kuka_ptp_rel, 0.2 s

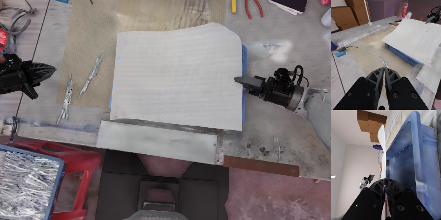R joints -57 -41 26 -50 99 47 59, 434 -199 128, 31 92 -22, -5 -22 -97, 2. L joints 111 -34 -105 -91 -25 15 -55, 393 362 165, 53 -54 -65, -71 -70 0, 0. Camera 150 16 850, 23 0 -97, 10 -99 2

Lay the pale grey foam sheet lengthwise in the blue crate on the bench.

R: PTP_REL {A1 0.42, A2 -0.88, A3 -0.95, A4 1.71, A5 -0.53, A6 -0.48, A7 1.31}
R: GRIP(0.0)
